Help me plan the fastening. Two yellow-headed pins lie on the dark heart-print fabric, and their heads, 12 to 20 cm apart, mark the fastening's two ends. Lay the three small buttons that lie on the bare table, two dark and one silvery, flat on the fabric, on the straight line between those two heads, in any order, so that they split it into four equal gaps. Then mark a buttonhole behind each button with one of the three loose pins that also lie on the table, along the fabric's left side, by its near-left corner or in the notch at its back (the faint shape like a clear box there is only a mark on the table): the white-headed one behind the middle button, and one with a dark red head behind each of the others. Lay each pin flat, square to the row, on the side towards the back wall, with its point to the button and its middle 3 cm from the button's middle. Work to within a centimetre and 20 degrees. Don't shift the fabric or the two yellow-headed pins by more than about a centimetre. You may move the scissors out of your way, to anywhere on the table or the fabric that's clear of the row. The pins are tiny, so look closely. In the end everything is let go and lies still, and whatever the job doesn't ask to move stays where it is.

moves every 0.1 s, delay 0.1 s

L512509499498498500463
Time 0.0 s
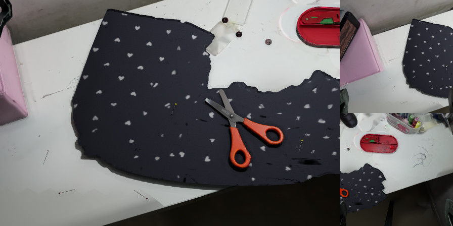C568 R570602319500588547600500501098 L436602323503587548600498497098

L524518498496495500463
L534524498494493500481
L522513499498491500500
L518510501500488501500
L520513501500487501500
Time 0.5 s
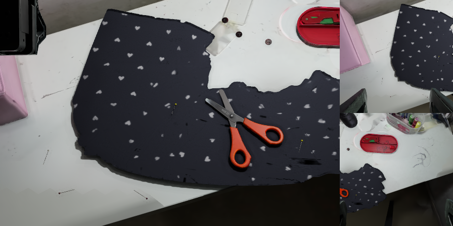C568 R570602319500588547600500501098 L447610321503592540600498497062

L529519500498487501500
L520514501499489500500
L519515503499487500500
L521519504498486500500
L530525503496487500500
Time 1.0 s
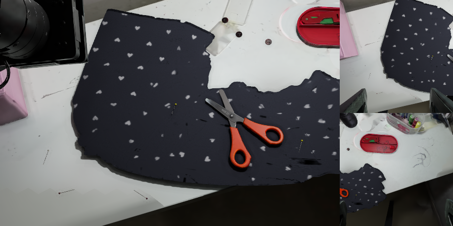C568 R570602319500588547600500501098 L457617319499593536600499506062

L522520503497489500500
L520519503497488500500
L522520502497487500500
L529525501496488500500
L522522501497490500500
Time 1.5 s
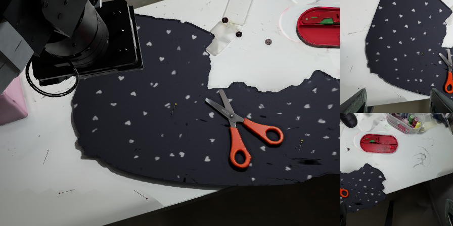C568 R570602319500588547600500501098 L469625319496596529599500515062

L521522501497489500500
L523522501497488499500
L530527500496488500500
L523522500496491500500
L522523500496490500500
